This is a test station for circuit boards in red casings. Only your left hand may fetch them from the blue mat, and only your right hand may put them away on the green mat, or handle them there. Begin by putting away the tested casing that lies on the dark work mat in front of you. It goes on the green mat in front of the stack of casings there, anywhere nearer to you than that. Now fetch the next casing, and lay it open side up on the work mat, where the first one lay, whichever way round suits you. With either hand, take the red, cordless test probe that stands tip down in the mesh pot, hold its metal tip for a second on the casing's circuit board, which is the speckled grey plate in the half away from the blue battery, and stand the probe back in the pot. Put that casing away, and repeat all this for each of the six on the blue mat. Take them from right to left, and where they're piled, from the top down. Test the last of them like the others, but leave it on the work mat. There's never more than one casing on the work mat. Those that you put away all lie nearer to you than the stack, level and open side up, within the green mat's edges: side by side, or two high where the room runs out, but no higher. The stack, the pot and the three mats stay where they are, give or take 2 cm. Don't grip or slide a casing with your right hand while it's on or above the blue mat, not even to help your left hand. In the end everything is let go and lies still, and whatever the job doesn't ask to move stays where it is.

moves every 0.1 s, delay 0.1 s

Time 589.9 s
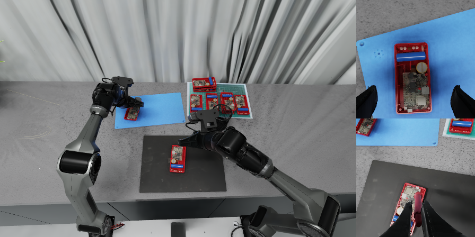C556 R517658337470579554595518527008 L449682392510585552598499483080

R495518491495502495493
R498515493495502495493
R501512494496502495493
R504512496497501495494
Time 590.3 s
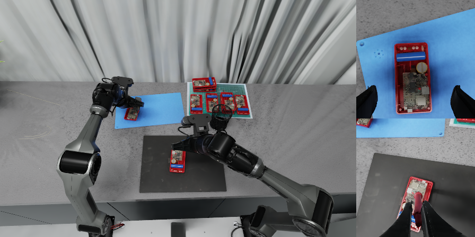C556 R513662334471581551595518525008 L449682392510585552598499483080

R505511497498501496493
R505512498498501495493
R505514498498501495494
R505513498498501495493
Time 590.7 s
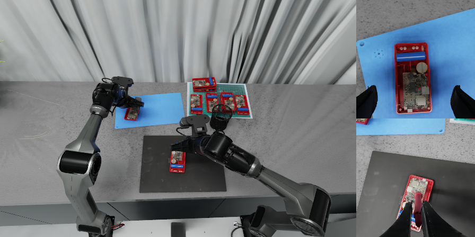C556 R512664334473582550595517525008 L449682392510585552598499483080

R506511498498501496493
R507508498499501496494
R507508498499501496493
R507508498499501496493
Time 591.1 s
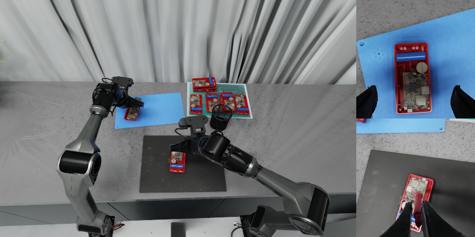C556 R512665334473583550596516524008 L449682392510585552598499483080

R507508498498501496493
R508508498498500496494
R508507498498500496494
R507507497498500497493
R507507497498500497493
R507507497498500497493
R507507497498500497494
R508507497498500496494
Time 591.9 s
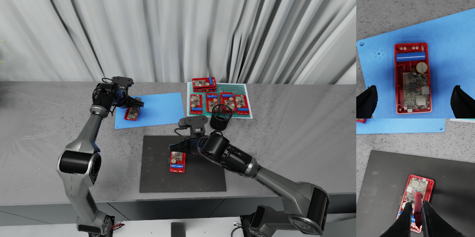C556 R512665334474583550596516524008 L449682392510585552598499483080

R507505497499501497494
R507504498499501497494
R507504498499501497493
R507504498499500497494
R507504498
R507504498499501497494
R507504498499501497493
R507504498
R507504498
R507504498
R506504498
R505502498
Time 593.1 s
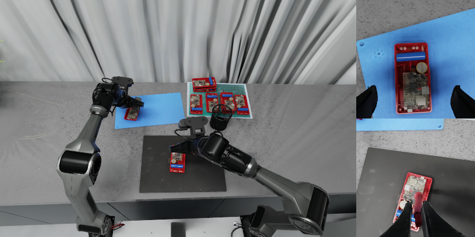C556 R513667334475584549596515524008 L449682392510585552598499483080

R503500499
R502500499
R502500499
hold
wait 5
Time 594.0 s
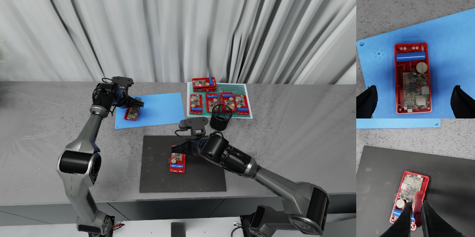C556 R513667334477584549596513524008 L449682392510585552598499483080

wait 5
R493497503
R485494506
R485502507501500501494
R488514506
R492518504
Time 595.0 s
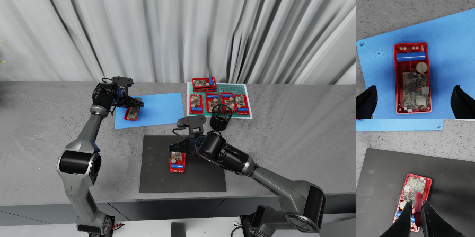C556 R512666335477584549596513523008 L449682392510585552598499483080

R493517503
R494510503
R494509502
R493509502
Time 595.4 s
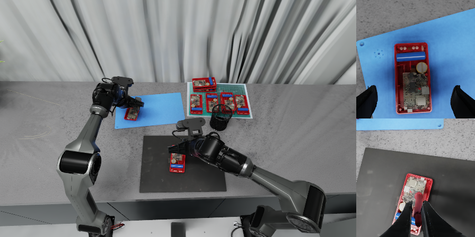C556 R511669335477583550596513523008 L449682392510585552598499483080

R493508502
R493508502
R494508503
R494508503
R493507503
R494507502
R494507502
R494507503
R494507503
R498493501501498503494
R501478499502497506494
R514466506505497508494
R527456514508497508494
R538454523511498506494
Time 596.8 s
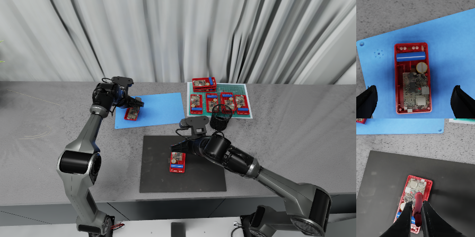C556 R514664335472581552595517525008 L449682392510585552598499483080

R541456528512499504494
R537463528512499502494
R531468526511499501494
R527471525511500501494
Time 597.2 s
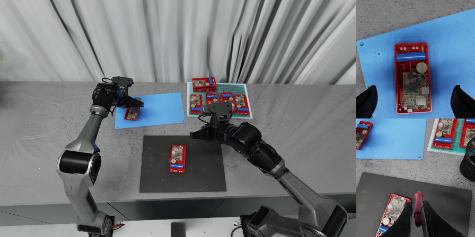C556 R529652344471574560595515526008 L449682392510585552598499483080

R514478518509499502494
R514479521509500502494
R517477525509500501494
R523474531510501501494
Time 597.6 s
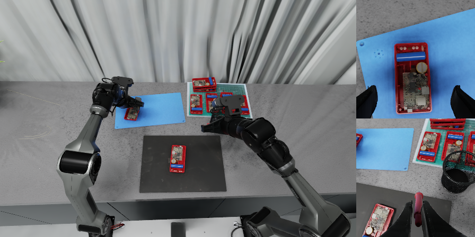C556 R538647349475571566596511526008 L449682392510585552598499483080

R513478524508500502494
R512484527507500501494
R515488532507500501494
R521489538507501500494
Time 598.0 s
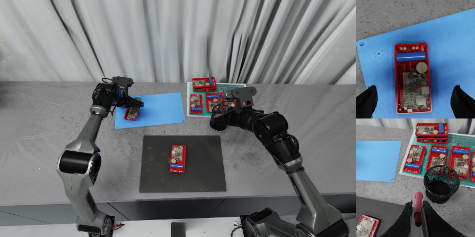C556 R548643356479568570597506524008 L449682392510585552598499483080

R514503538503500500494
R507516535500500500494
R501523531498500501494
R496529528496500501494
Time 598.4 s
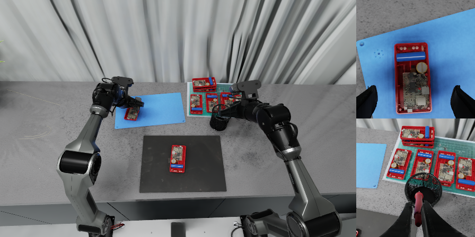C556 R554646364483569570597502522008 L449682392510585552598499483080

R492534526494500501494
R490535524493500502494
R491537521496500502494
R492537518499500503494
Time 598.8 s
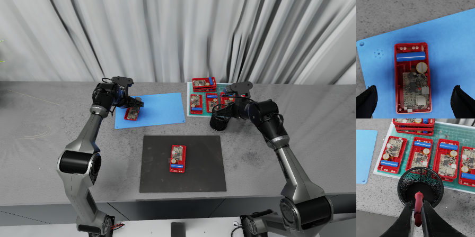C556 R553659369485576563598501522008 L449682392510585552598499483080

R492529515501501504494
R493520513502501504494
R493508511503500504526
R493500509503500504526
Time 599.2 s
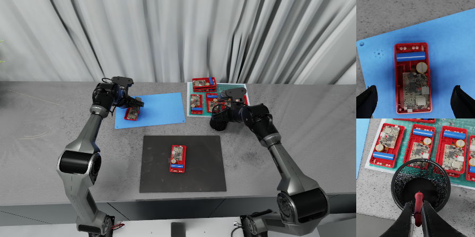C556 R553669371486578561598501521011 L449682392510585552598499483080

R494497507503500504518
R494497507503500504500
R494497507503500504500
R494497506503500504500
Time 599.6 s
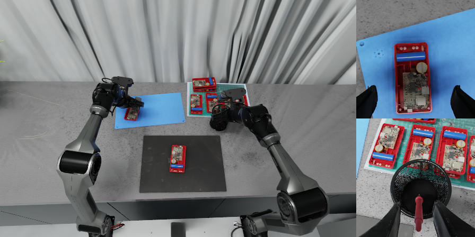C556 R553670372486578561598501521033 L449682392510585552598499483080

R494497506502500504500
R495482498503500504500
R496467489503500504500
R487468478501501504500
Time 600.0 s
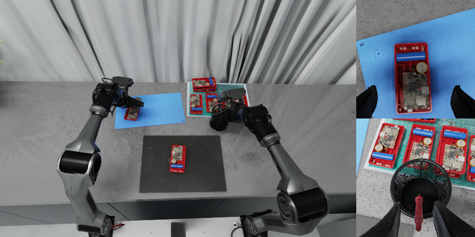C556 R553669371486578561598501521033 L449682392510585552598499483080

R478474471500502503500
R476485474499502503500
R474496477498504503540
R471504478497505504540
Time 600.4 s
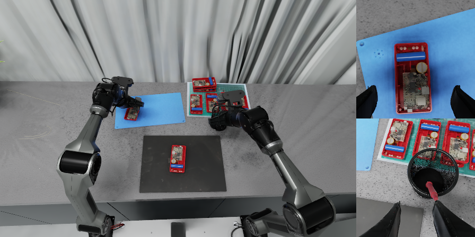C556 R548663362488580559598500520040 L449682392510585552598499483080

R467510476496506504537
R475510482497504503518
R476512483497505502506
R474515483496505501500
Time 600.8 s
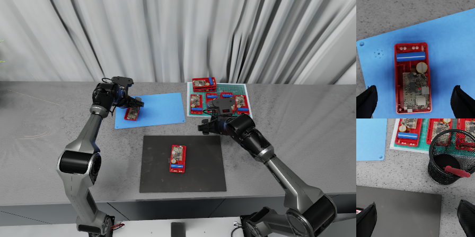C556 R539666355489582557599502515084 L449682392510585552598499483080

R469520480494506501500
R476518486495505500500
R475520485495505500500
R473521483495506500500
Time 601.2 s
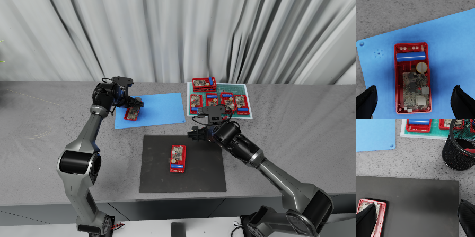C556 R530670348491583554599504510084 L449682392510585552598499483080

R469523480494507500500
R467524479494507500500
R468523479494507500500
R469519482495506500500
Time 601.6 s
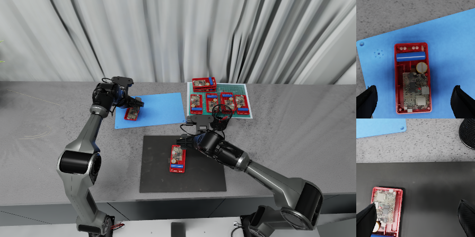C556 R520676341493586550600506504084 L449682392510585552598499483080

R478513488497505500500
R483511491498504499500
R487510492498504499500
R488509493498503499500
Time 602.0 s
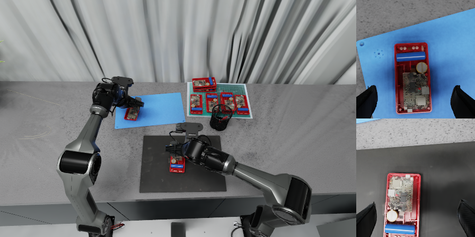C556 R512681336494588547600507500084 L449682392510585552598499483080

R490508493499503499500
R492507495499503498500
R494506496499502498500
R495505498
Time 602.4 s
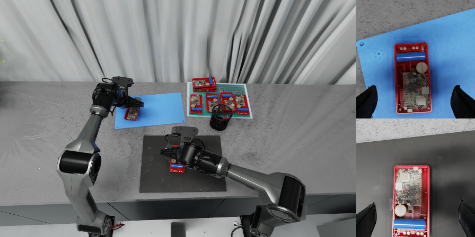C556 R508684333494589546600508497084 L449682392510585552598499483080

R497505498
R496506498500502499500
R496506499
R497504500
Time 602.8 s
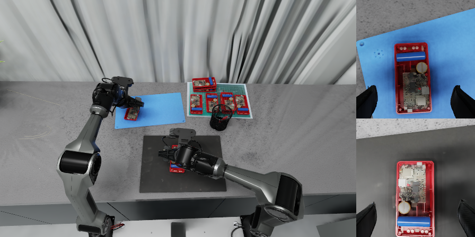C556 R506685332495589546600508496084 L449682392510585552598499483080

R499503501
R501502501
R501501502
R501502502
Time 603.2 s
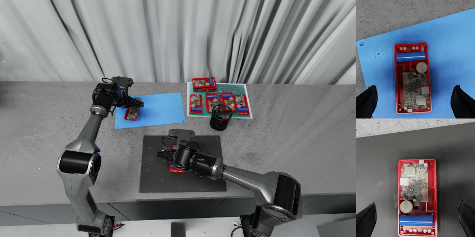C556 R506686332495589546600508495084 L449682392510585552598499483080

R501501502
R501501501
R501501501
R502501502
R502501502
R501501502
R501501501
R501501501
R501512512498501495500 L499510505500499501505
R501523522496502491500 L499520510501498502505
R501521520497502492500 L499518510501498502500
R503527515497502493500 L499526511501496502500
R504532511498503495500 L501533512501496501500
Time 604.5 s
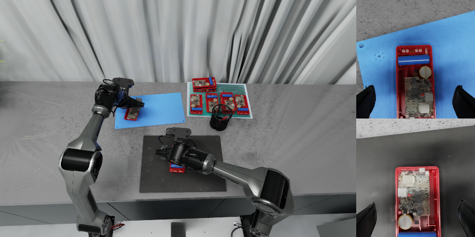C556 R505692336501590543600502494084 L448687395508585553599500485084

R504530510498502496500 L502532512502496501500
R506527507499502496500 L502531508
R507521504500502497500 L502528504
R507513503500502497464 L501522501
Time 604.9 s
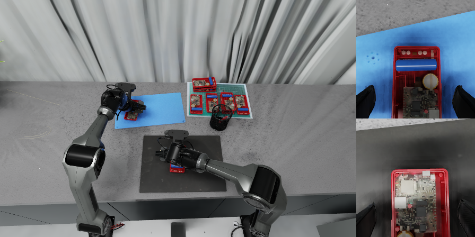C556 R504701338503591542600499494084 L448697398506584553599500489084

R507507502500502497464 L501517501
R511489504500501498479 L501510500
R514475506500501499490 L501504500
R514470507500501500490 L501502500
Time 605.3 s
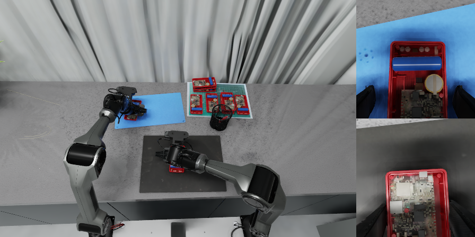C556 R504702339503590542600500494060 L448702398506584554599500489084

R520464512501501501490
R526464517502500502490
R531464521
R523472516
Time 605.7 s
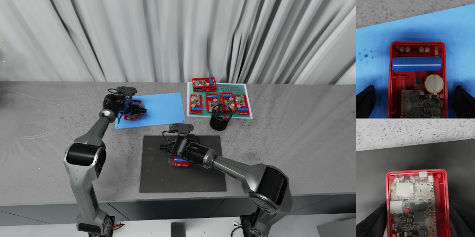C556 R509693343501590544600501494060 L448702398506584554599501489084

R521473517502499502490
R521472520503498503490
R525467526504498504490
R518472521504499504490
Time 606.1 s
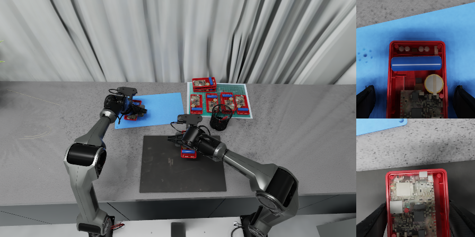C556 R516686350500589545600502495060 L448703398505584554599502489084

R515472522506498505490
R515470525507498505490
R517466531508497506490
R514469526508497506490
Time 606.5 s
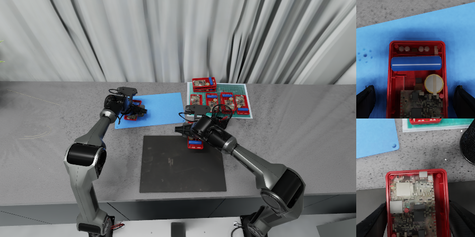C556 R522680357497587549600505497060 L448703398505584554599502489084

R513469526509497506490
R513467529510497506490
R515463534512497506490
R512467528511498506490
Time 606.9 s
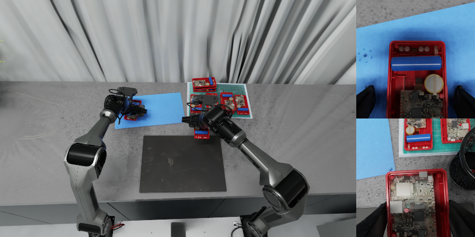C556 R528673366493584554600508499060 L448703398505584554599502489084

R511467529513498506490
R511466532515497507490
R512461538517497507490
R509464532516497507490
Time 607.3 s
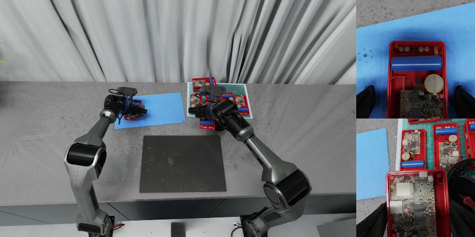C556 R533668375490578561599511502060 L448703398505584554599502489084

R508465534517498506490
R508467537517498505490
R510465543519499505490
R507469536517499505490
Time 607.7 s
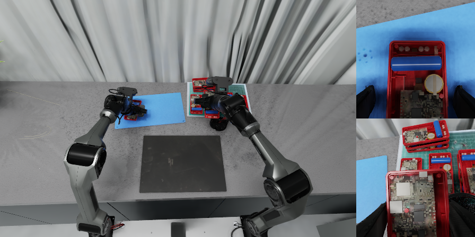C556 R538662384488570570599512504060 L448703398505584554599502489084

R507470537514500504490
R508469540512500503490
R511467545512500502490
R508470532510500503490
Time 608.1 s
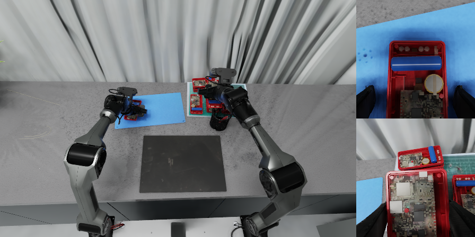C556 R542659396489564576599511505060 L448703398505584554599502489084

R506477532508500503490
R505482536506500503490
R507484541505500502490
R505495536504500502490
